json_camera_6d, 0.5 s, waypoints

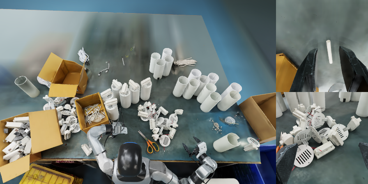R 325 311 931, -45 -57 69, 89 -33 31, 82. L -186 324 1103, -24 56 79, 14 83 -54, 26. Camera 1123, 3 -54 -84
{"right": {"position": [0.325, 0.311, 0.931], "rotation": [-0.050, -0.755, -0.653, 0.893, -0.327, 0.310], "gripper": 0.082}, "left": {"position": [-0.186, 0.324, 1.103], "rotation": [0.961, 0.020, 0.276, 0.138, 0.830, -0.541], "gripper": 0.026}}

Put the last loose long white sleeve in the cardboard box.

{"right": {"position": [0.325, 0.311, 0.931], "rotation": [-0.050, -0.755, -0.653, 0.893, -0.327, 0.310], "gripper": 0.082}, "left": {"position": [-0.185, 0.321, 1.097], "rotation": [0.961, 0.023, 0.276, 0.138, 0.825, -0.548], "gripper": 0.000}}
